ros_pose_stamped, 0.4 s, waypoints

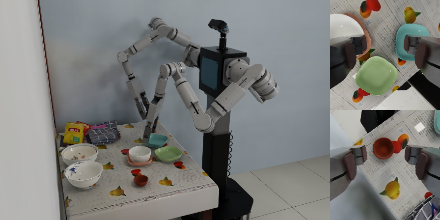R 402 -295 94, -31 23 -92, 61 79 -1, 101. L 510 85 111, 12 -30 -95, -64 -76 16, 101. Camera 993 1673 881, -32 -88 -34, -94 35 0
right_pose: {position: {x: 0.4021, y: -0.2948, z: 0.0937}, orientation: {x: -0.316, y: -0.928, z: -0.059, w: 0.186}}
right_gripper: {position: 0.1010}
left_pose: {position: {x: 0.5101, y: 0.0854, z: 0.1107}, orientation: {x: 0.931, y: -0.327, z: 0.107, w: 0.123}}
left_gripper: {position: 0.1015}

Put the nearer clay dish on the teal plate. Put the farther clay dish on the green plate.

right_pose: {position: {x: 0.4013, y: -0.3011, z: 0.0935}, orientation: {x: -0.315, y: -0.928, z: -0.057, w: 0.189}}
right_gripper: {position: 0.1007}
left_pose: {position: {x: 0.5951, y: 0.1863, z: 0.0959}, orientation: {x: 0.945, y: -0.313, z: 0.078, w: 0.053}}
left_gripper: {position: 0.1011}
